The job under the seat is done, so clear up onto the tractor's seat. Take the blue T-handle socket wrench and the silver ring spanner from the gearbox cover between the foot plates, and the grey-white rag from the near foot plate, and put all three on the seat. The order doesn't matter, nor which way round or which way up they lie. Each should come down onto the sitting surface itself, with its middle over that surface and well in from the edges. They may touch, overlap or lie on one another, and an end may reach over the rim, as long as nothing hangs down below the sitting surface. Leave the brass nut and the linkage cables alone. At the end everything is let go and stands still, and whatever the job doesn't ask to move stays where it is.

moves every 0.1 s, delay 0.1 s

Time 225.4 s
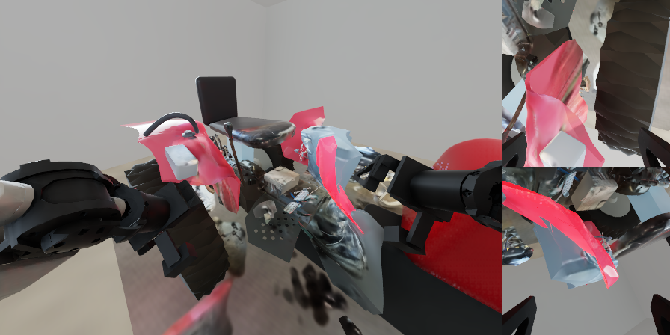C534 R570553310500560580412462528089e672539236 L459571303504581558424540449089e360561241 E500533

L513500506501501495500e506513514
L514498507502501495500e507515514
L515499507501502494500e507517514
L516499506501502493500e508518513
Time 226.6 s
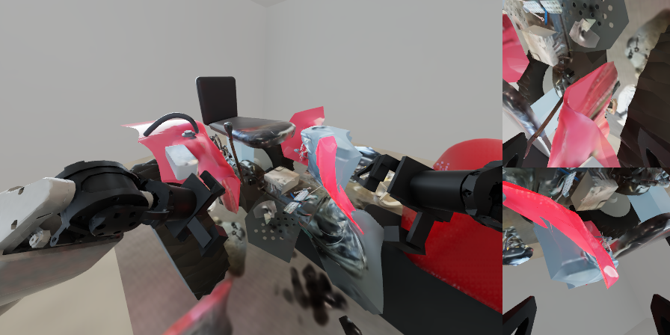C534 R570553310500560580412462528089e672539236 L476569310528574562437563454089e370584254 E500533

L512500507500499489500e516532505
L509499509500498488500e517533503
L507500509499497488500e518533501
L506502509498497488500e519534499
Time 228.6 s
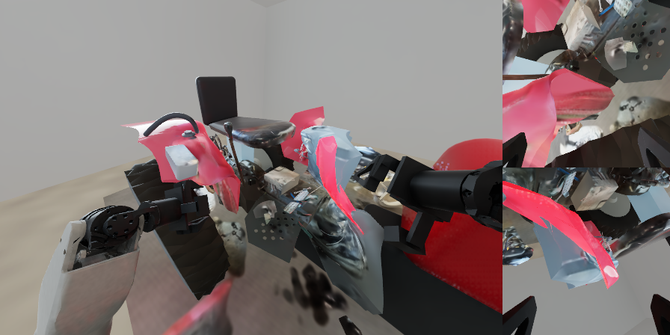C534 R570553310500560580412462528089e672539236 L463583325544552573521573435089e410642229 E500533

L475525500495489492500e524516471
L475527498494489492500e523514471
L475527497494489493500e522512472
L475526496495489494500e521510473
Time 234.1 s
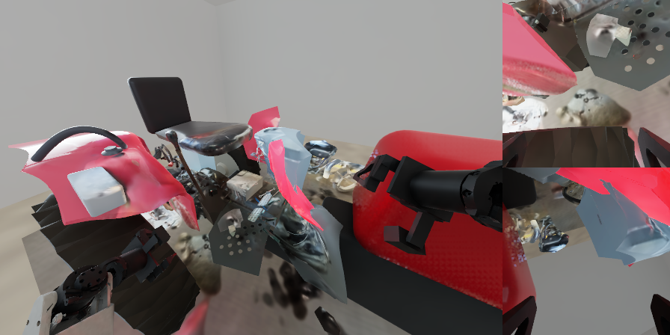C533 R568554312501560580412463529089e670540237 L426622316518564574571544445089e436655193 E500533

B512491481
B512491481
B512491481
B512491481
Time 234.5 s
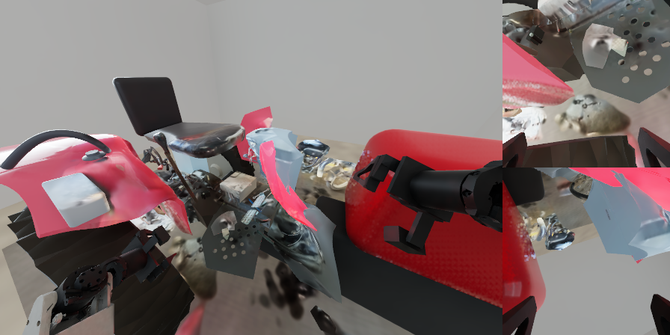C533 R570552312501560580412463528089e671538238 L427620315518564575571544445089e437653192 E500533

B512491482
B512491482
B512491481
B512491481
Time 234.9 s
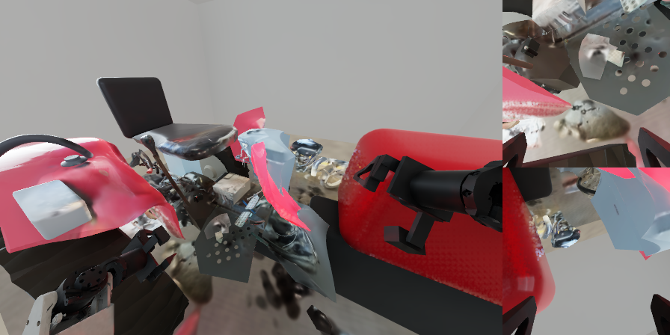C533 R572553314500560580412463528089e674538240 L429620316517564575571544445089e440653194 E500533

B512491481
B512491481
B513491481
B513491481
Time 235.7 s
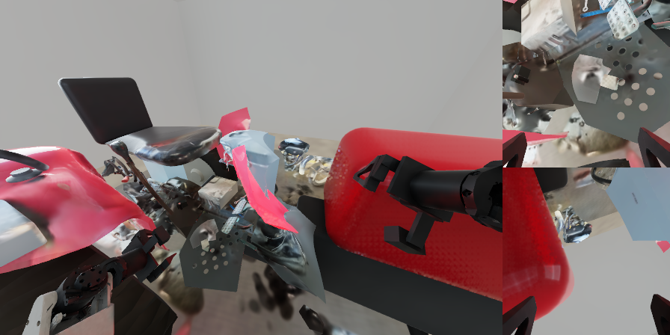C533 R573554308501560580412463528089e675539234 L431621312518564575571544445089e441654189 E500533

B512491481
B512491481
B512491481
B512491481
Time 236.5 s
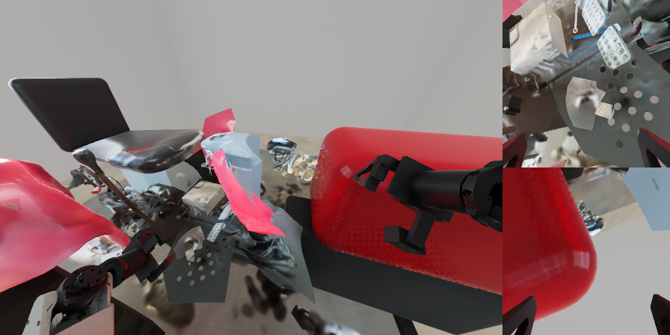C533 R570552312501560580412463529089e671538237 L428620317519564574570544444089e436652194 E500533

B512491481
B512491481
B512491481
B512491481
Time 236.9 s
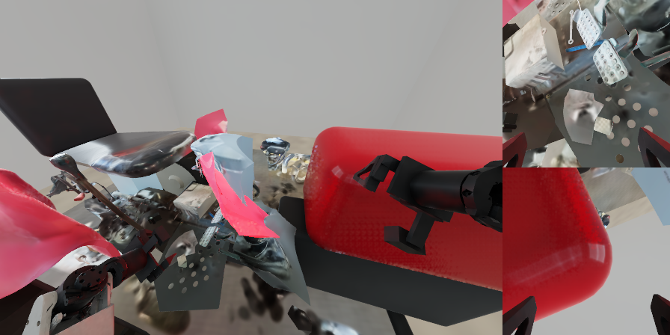C533 R572555314500560580412463528089e674541240 L430623316517564575571544445089e440655193 E500533

B513491481
B513492481
B513492482
B512492481
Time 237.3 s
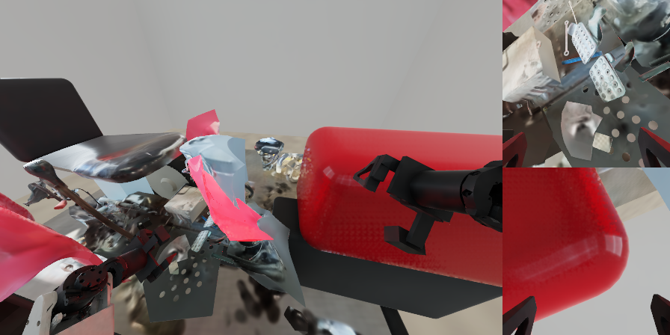C533 R570552317501560580412463529089e672538243 L428620321518564574571544445089e437652198 E500533

B512491481
B509493487
B506496492
hold
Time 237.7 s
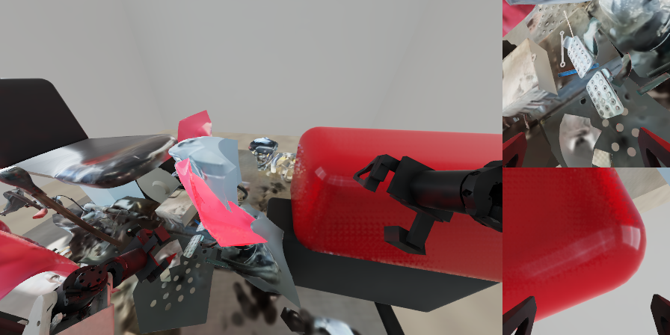C533 R569554311501560580412463529089e670540236 L427621315519564574570544444089e435654192 E500533

hold
hold
hold
E664511
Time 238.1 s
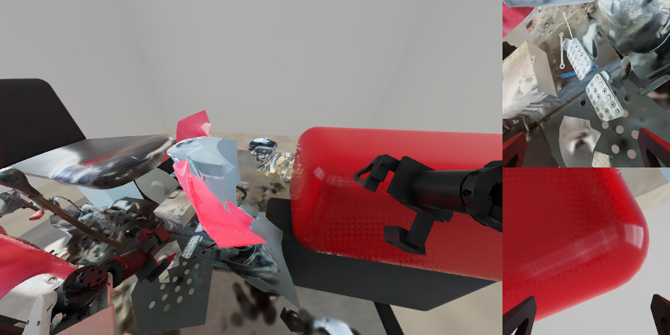C533 R571555311500560580412463528089e673541238 L428623314517564575571544445089e439656191 E504534

E664511
E629505
E555501
E509501
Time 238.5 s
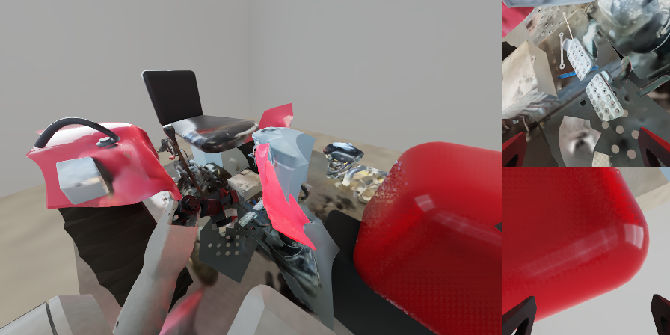C535 R602554275542560569439463570089e652540160 L482622351553564555533544417089e428654240 E531535

hold
hold
L505505509500504504460
L509511518500509508460
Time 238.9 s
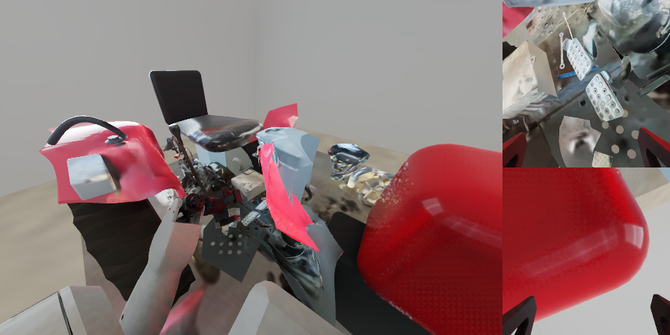C535 R602553272543560568440463571089e649539156 L484622351555565553531544416082e426653242 E533535

L510514526501512511460
L509513530502513511480
L512516529501514511495e473485546
L512517529501514511500e474483546
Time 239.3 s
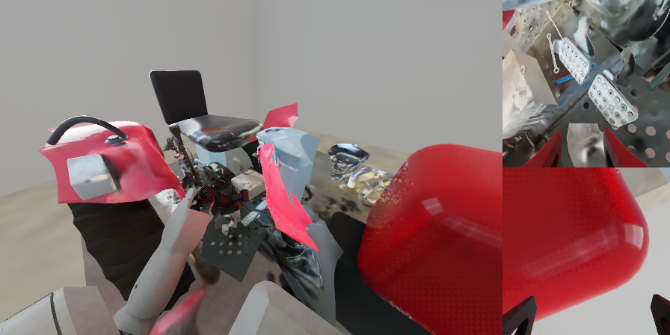C535 R602553272543560568440463571089e649539156 L488629360554571545511547412033e420651255 E533535

L506510520501509508500e480486531
L504510523502508507500
L509513524502511508500
L509513518500508506500
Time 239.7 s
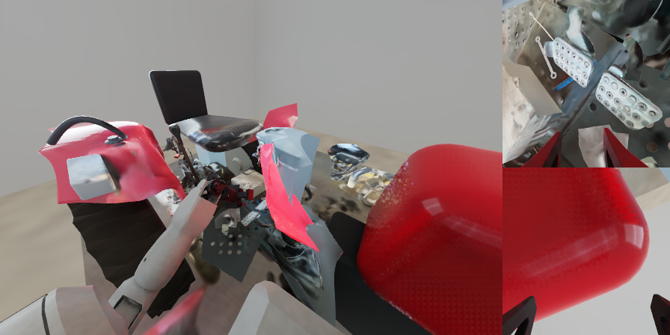C535 R602553272543560568440463571089e649539156 L492635368552577537491548413033e414646268 E533535

L505509522501508506500
L509513524502512507500e491484533
L508514519500509506500e490485528
L502510524501508506500
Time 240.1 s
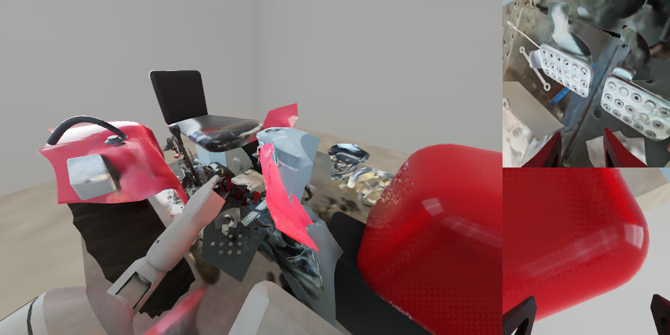C535 R602553272543560568440463571089e649539156 L497643375550582529474546415033e412642279 E533535

L506514527502511507500
L508513520501509505500
L506512521501509504500
L508516524501513505500
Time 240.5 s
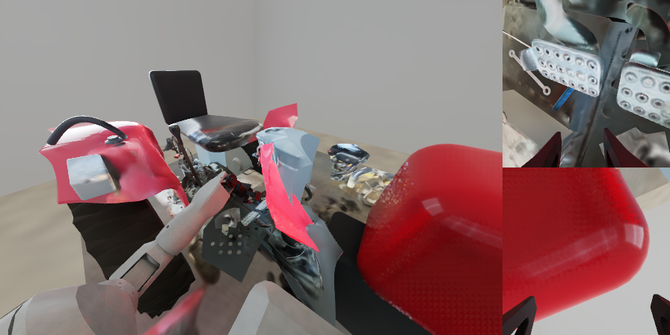C535 R602553272543560568440463571089e649539156 L499649383546585524459544420033e413638289 E533535

L505513520500508504500e502487524
L503508521500508504500e502487524
L503510521500511505500
L503512520500509504500
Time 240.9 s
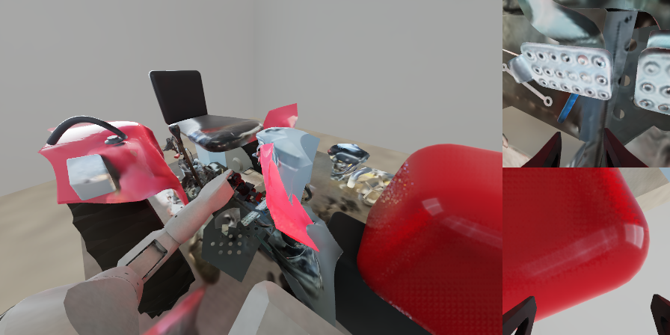C535 R602553272543560568440463571089e649539156 L502656390544588516445541428033e414634297 E533535

L502508516500506502500
L503508511499506502500
L503509509499505502500
L501505509499504501500
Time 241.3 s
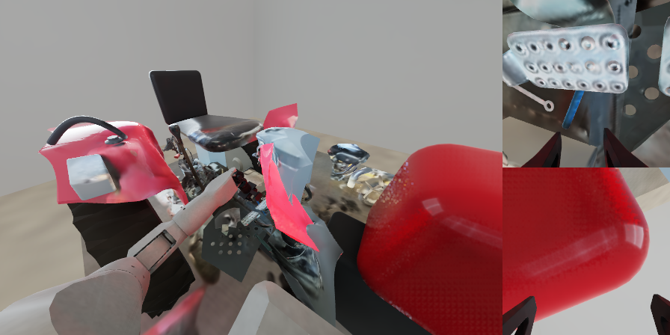C535 R602553272543560568440463571089e649539156 L503661396542590511436538433033e418632303 E533535

L501503507500503501500e500493509
L501504506499503501500e500493509
L500505505499503501500
L499502508500502501500
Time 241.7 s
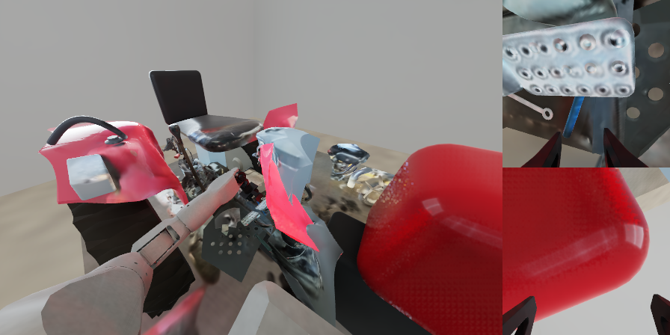C535 R602553272543560568440463571089e649539156 L504664397542591508432536436033e419631306 E533535

L500502507
L500501504
L499500502
hold
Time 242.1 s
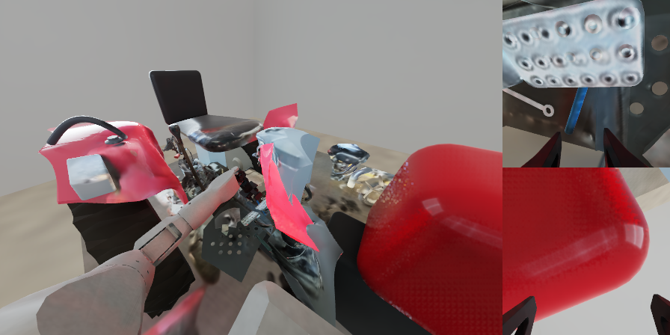C535 R602553272543560568440463571089e649539156 L504664399541591507431536437033e421630308 E533535

hold
L506507505499503502500
L511514508498505504500
L512516512497507504500
L511514511496508503500
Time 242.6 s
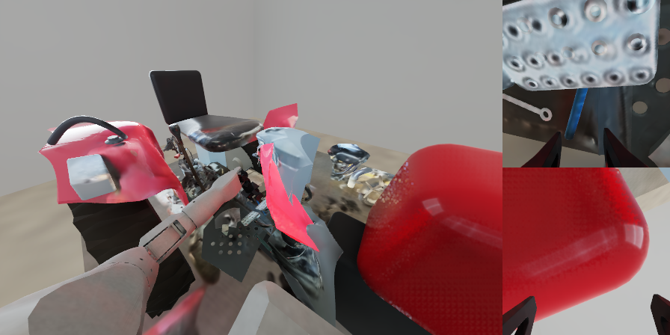C535 R602553272543560568440463571089e649539156 L506669402538592504427532440033e424629311 E533535

L507512511497506502500
L505508509498504501500
L503508505497504502500e507492511
L502509502497504502500e506492510
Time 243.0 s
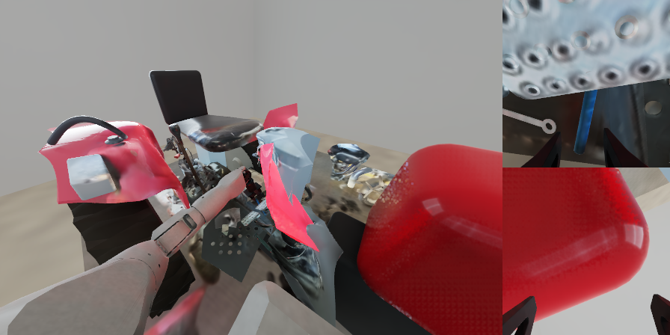C535 R602553272543560568440463571089e649539156 L509674405536593497421528445033e431628316 E533535

L501505503498504501500
L499504504498503501500
L501505502497504501500
L503507500497504501500
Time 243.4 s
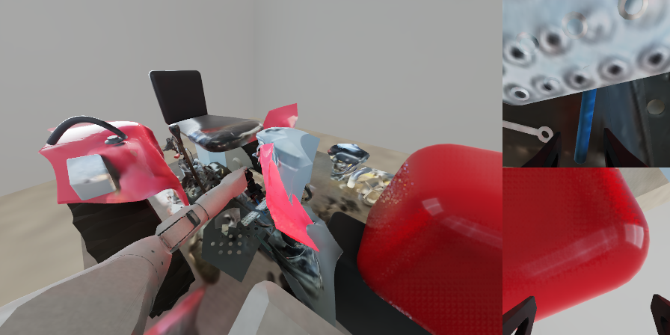C535 R602553272543560568440463571089e649539156 L509676406533594492418525449033e434626318 E533535

L503506499498503501500
L502503499e499495505
Le496495504
L499498501
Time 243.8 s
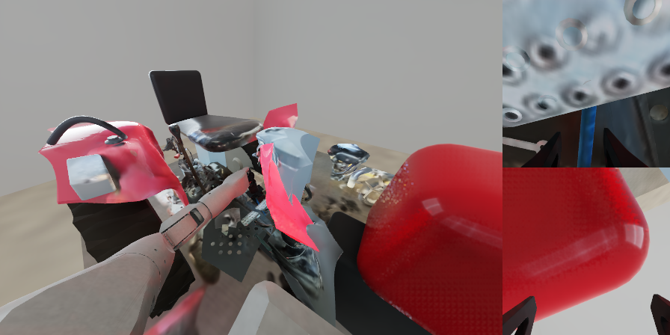C535 R602553272543560568440463571089e649539156 L511679405532594488415523453033e436625320 E533535

L497497504
L498498502
hold
hold
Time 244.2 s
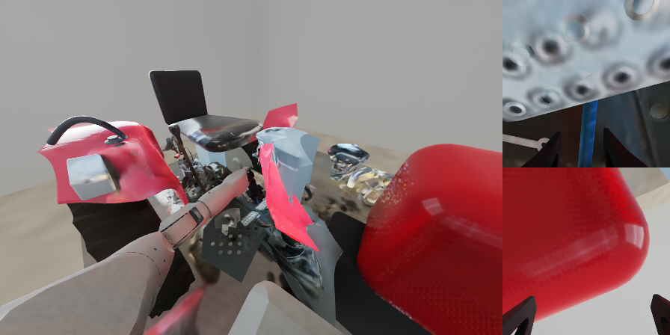C535 R602553272543560568440463571089e649539156 L510678406532594488415523452033e436624320 E533535

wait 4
L499505499499502501500
L498510498498505502500
L499508498498504502500
L501505498498503502500
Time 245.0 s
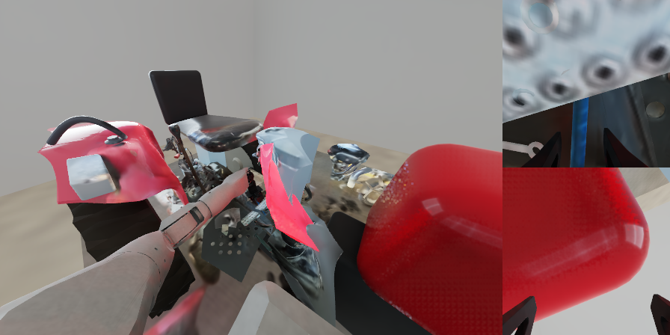C535 R602553272543560568440463571089e649539156 L508681406530594487414521454033e436624321 E533535

L503505497497503501500e504494507
L505505497496503501500e505492508
L501505500497502501500
L500503504497502501500
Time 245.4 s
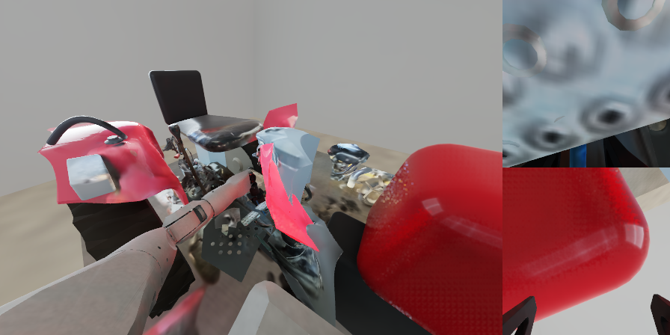C535 R602553272543560568440463571089e649539156 L510684404528594481411517457033e439622323 E533535

L501505502496504501500
L504503500498503500466e506494507
L506500498499501500466e501496504
L501498501500500500481
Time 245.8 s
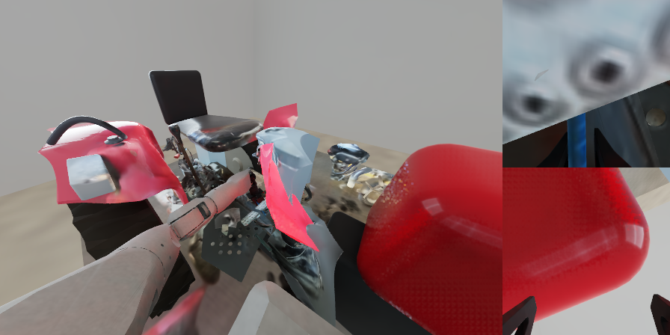C535 R602553272543560568440463571089e649539156 L510686404526594477410515460015e441621325 E533535

L499498502500500500488
L499498501500500500488
L500498501500500500488
L500498501
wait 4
L499492498501501499490
L497486496503502498490
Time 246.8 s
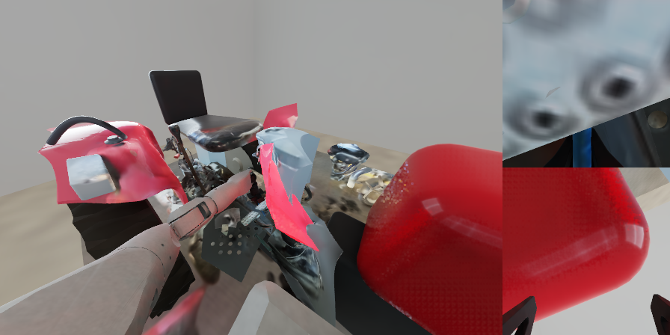C535 R602553272543560568440463571089e649539156 L510686404525594477410514460012e440620325 E533535

L495485494507504494490
L493489493509504492490
L497493500510500491490e467497492
L501497508509495491490e476498493
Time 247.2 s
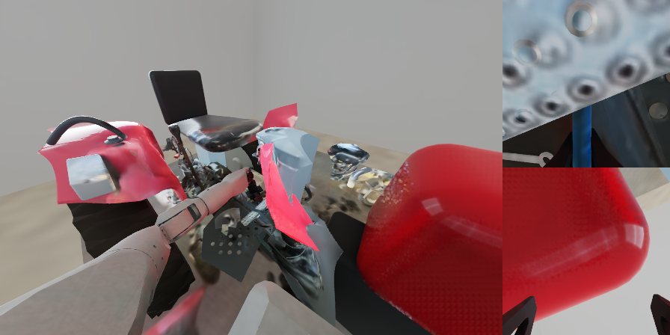C535 R602553272543560568440463571089e649539156 L510679404534593485410527465012e432620323 E533535

L508495515508493491490
L515491518506492491490
L523493517504493492490
L529495517503494493490
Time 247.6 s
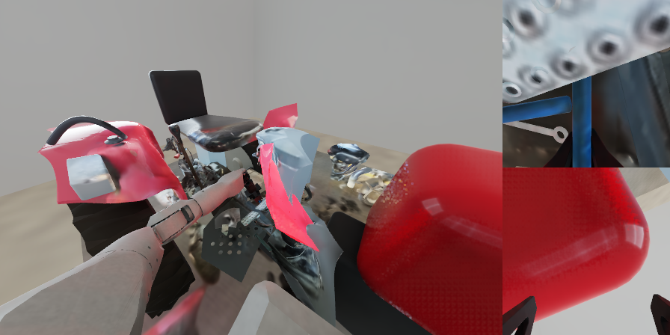C535 R602553272543560568440463571089e649539156 L511678410544590499418540460012e428620321 E533535

L534492518502495492490
L537487519501495491490
L536481520503495490490
L534477520505494489490
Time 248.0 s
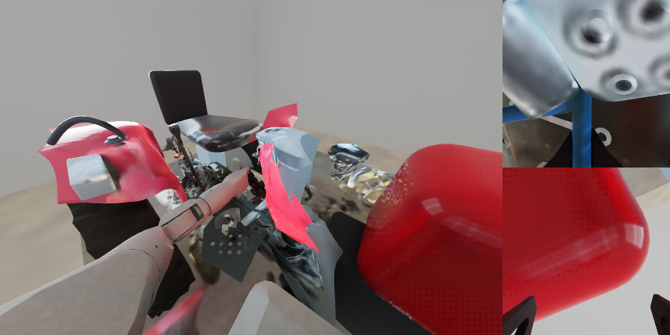C535 R602553272543560568440463571089e649539156 L522676417552585504425548454012e435621323 E533535

L523473516507493489490
L510471514508491489490
L495472508508491491490
L482476504508490493490
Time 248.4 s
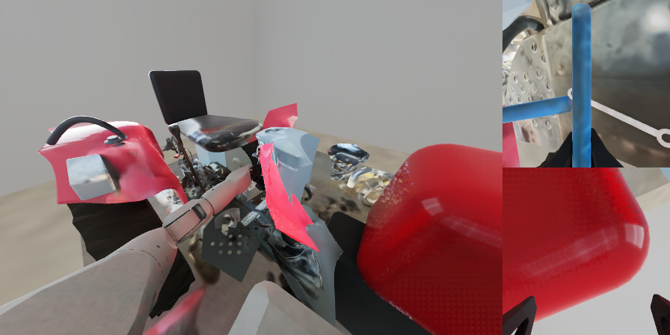C535 R602553272543560568440463571089e649539156 L531664424563576518439563452012e437622322 E533535

L475479499509489495490
L474480495509487495490e465511475
L475483491509486495490e468512473
L477485490509485495490
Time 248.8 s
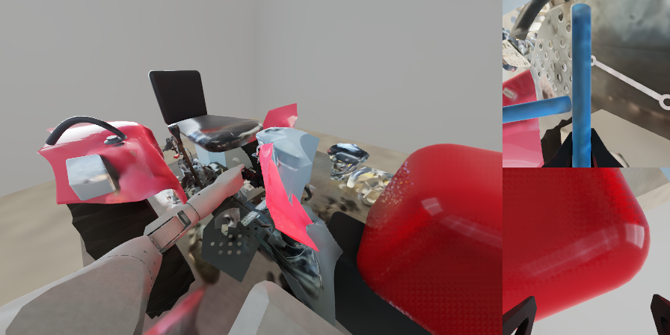C535 R602553272543560568440463571089e649539156 L520654425563567539453573450012e424625315 E533535

L476482486508486496490
L471478487508486496490
L465472490508485496490
L464471490507485496490
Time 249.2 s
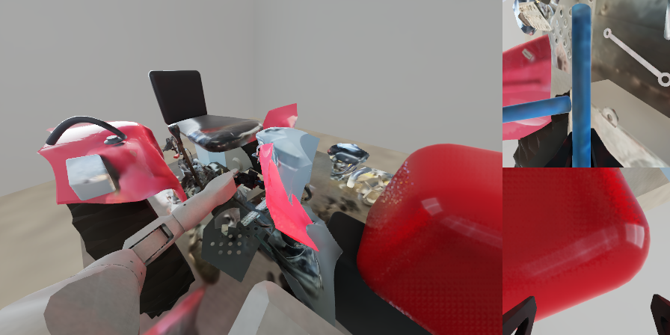C535 R602553272543560568440463571089e649539156 L509645422556559559469580449012e412627305 E533535

L466469490505486496490
L466467491505486496490
L468463494504487495490
L470461496504488494490e492504485
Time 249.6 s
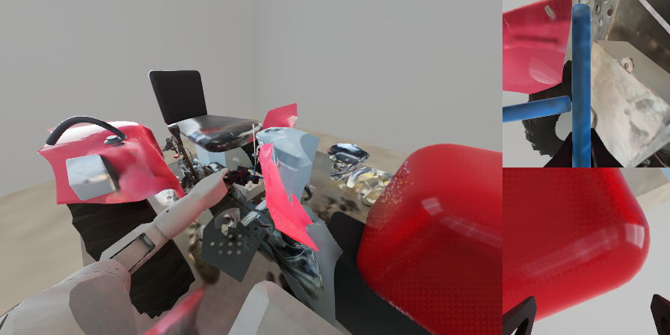C535 R602553272543560568440463571089e649539156 L494632419544551573485585449012e403627298 E533535

L475462502502489492490e501506492
L479462507501489491490
L492480504500494494490
L500490501502499498490
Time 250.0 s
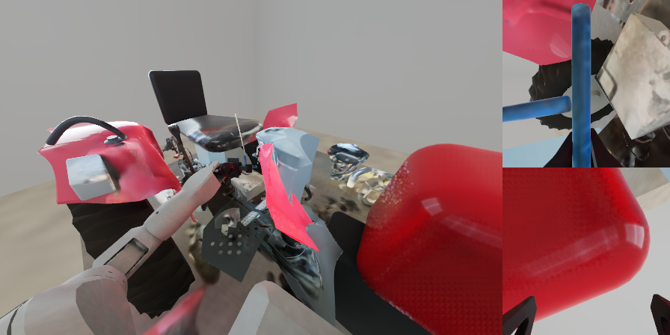C535 R602553272543560568440463571089e649539156 L483617421536547581502586449012e402628295 E533535

L503497499
L502498499
L502498500
L502497500
L501498500
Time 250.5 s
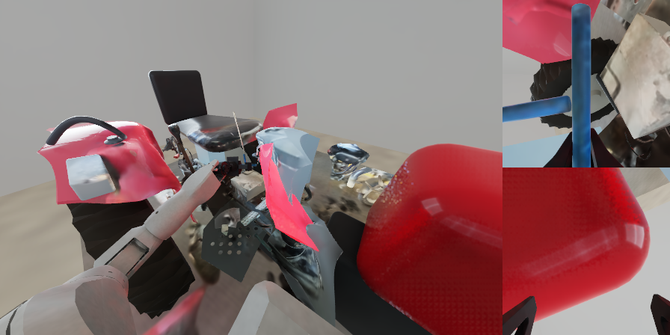C535 R602553272543560568440463571089e649539156 L484616421537546581503586450012e402628296 E533535

hold
hold
hold
L495484507499496495490
L491470513498492491490
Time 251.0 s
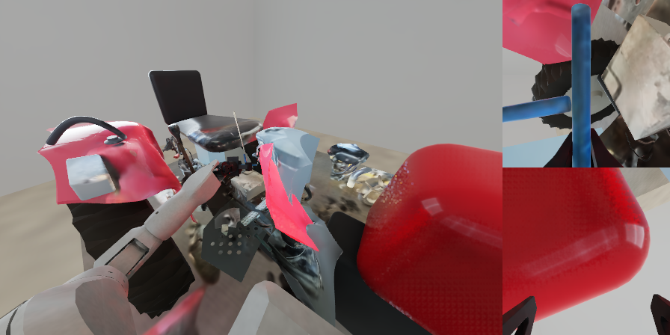C535 R602553272543560568440463571089e649539156 L484616421537545581504587450012e403628296 E533535

L492461517497491488490
L497461518497493488490
L502463518496495488490
L505464518495496488490
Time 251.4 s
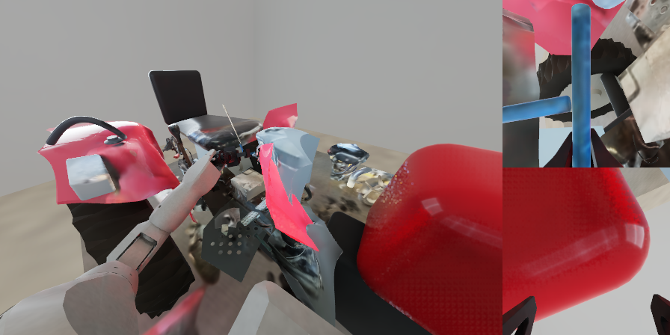C535 R602553272543560568440463571089e649539156 L481602428534543584522583448012e409628302 E533535

L509465517494497489490
L512466517494498490490
L513471516495499492490
L511474516495499494490e527491524
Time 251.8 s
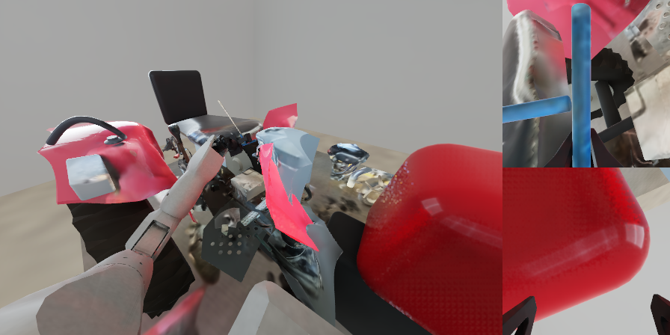C535 R602553272543560568440463571089e649539156 L485590434537544582536574443012e418625312 E533535

L514474519493499494490e531486528
L518471524492499493490
L520465532490501493490
L517459541487501494490e537453547
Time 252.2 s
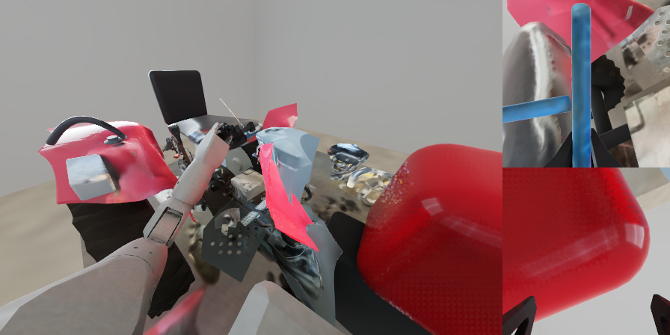C535 R602553272543560568440463571089e649539156 L491582442539549578542566437012e428620322 E533535

L509459545486501495490e536446548
L505461547484501497490e536439548
L502463546484500497490e535437544
L492466547481499498490e532430543
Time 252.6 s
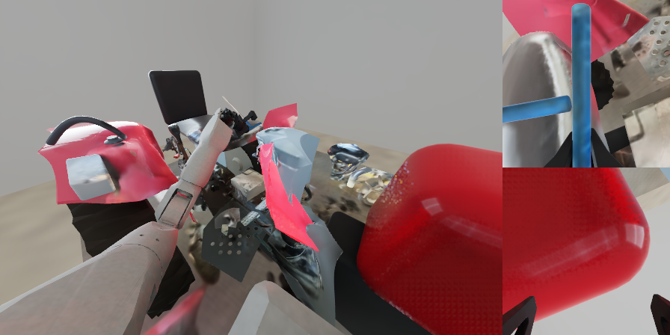C535 R602553272543560568440463571089e649539156 L493575452541556572544557431012e436608333 E533535

L484468548479498499490e530422542
L481471544480498499490e528425537
L471476541477497500490e525420535
L462481539474495500490e523413532
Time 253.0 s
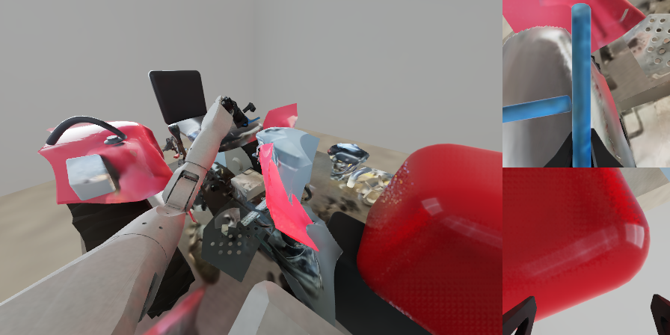C535 R602553272543560568440463571089e649539156 L490570462540565564545547424012e442595341 E533535

L465484531478495500490e519424526
L457489525475494500490e516421523
L450493520473493501490e515416520
L458493513478494500490e511430515
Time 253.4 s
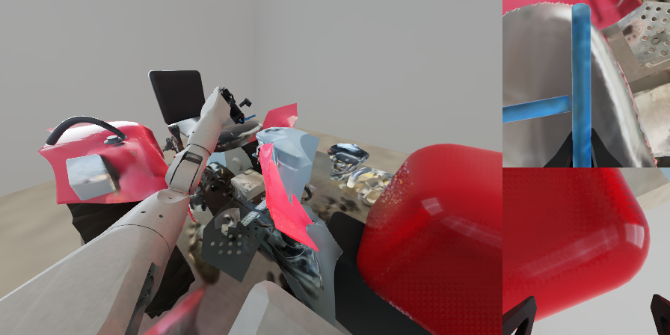C535 R602553272543560568440463571089e649539156 L484569470536576554548534419012e447580347 E533535

L453497503476494501490e507432512
L448500495475494501490e505431509
L458499494481495500490e502447505
L463499487482496500490e498458503
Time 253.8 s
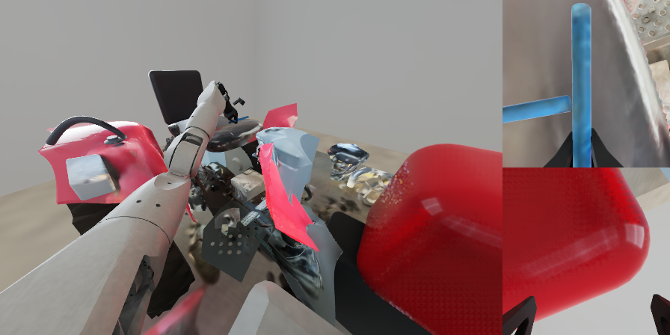C535 R602553272543560568440463571089e649539156 L472571472532587538552518416012e449564351 E533535

L471499483485498500490e496470501
L479498485489499500490
L490500491494500500490
L495504493495500499490
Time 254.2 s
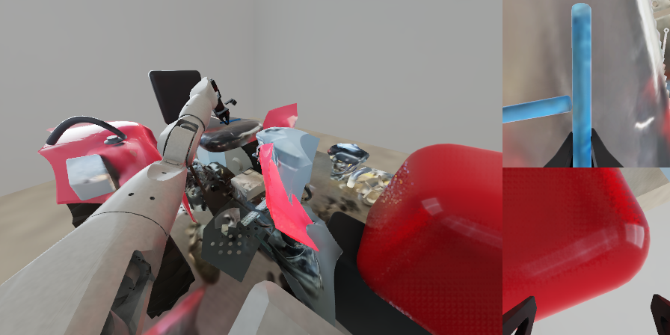C535 R602553272543560568440463571089e649539156 L461571467529593524554505416012e449554351 E533535

L497507492495500499490
L496507492495500499490
L497506494496500500490
L498506496
